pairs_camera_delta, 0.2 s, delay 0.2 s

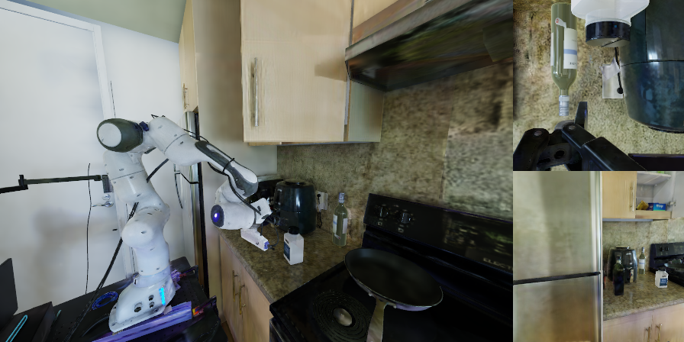R 110 219 756, 68 24 69, -69 -9 71, 82. Camera 563, -1 -99 -14

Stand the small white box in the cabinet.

position x=+17 y=+93 z=-25 rotation rx=+3.5 ry=-11.3 rz=-5.0 grip=+6
